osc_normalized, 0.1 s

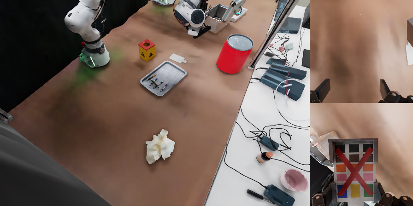R 499 0 194, -24 78 -58, -60 -59 -54, 77. L 472 169 155, 12 -42 -90, -15 -90 40, 87. Camera 841 -1129 868, -29 48 -83, 86 52 0

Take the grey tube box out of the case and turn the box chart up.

[-0.014, -0.005, -0.040, -0.021, -0.144, 0.133, 0.15, 0.002, 0.052, -0.047, 0.112, 0.051, 0.046, -1.00]
